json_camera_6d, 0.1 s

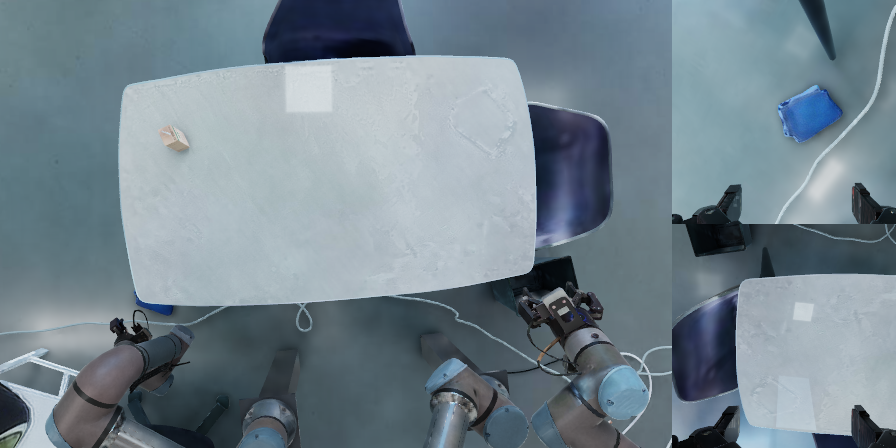R 441 135 1127, -7 -47 88, -99 12 -1, 87. L -721 372 1863, -30 -19 94, 51 80 32, 88. Camera 2284, 2 0 -100
{"right": {"position": [0.441, 0.135, 1.127], "rotation": [0.101, 0.874, 0.475, -0.993, 0.120, -0.011], "gripper": 0.087}, "left": {"position": [-0.721, 0.372, 1.863], "rotation": [0.806, -0.574, 0.143, 0.511, 0.797, 0.323], "gripper": 0.088}}

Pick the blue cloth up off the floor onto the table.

{"right": {"position": [0.441, 0.135, 1.127], "rotation": [0.101, 0.874, 0.475, -0.993, 0.120, -0.011], "gripper": 0.087}, "left": {"position": [-0.707, 0.361, 1.974], "rotation": [0.664, -0.742, 0.097, 0.671, 0.648, 0.361], "gripper": 0.088}}
